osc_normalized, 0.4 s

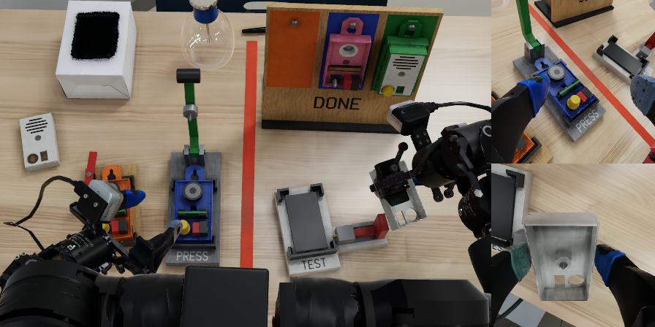R 291 -223 109, 15 27 -95, 41 -89 -19, 54. L 225 120 156, 64 -68 -35, -64 -73 23, 72. Camera -99 -8 1012, 42 1 -91, 2 -100 0

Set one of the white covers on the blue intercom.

[-0.223, 0.396, 0.322, 0.547, -0.395, 0.269, 0.72, -0.283, 0.012, 0.304, -0.312, -0.368, -0.610, -0.58]
